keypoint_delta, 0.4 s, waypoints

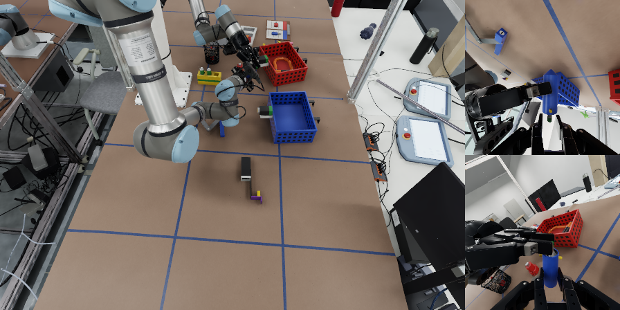R 85 880 1097, 36 42 83, 66 52 -55, 29. L 120 825 1098, 53 46 -72, 66 31 68, 30. Camera 1014, 1 82 58, 100 -1 0

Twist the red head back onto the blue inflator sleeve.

R500500500519515484480485516 L486446552472546522477556526
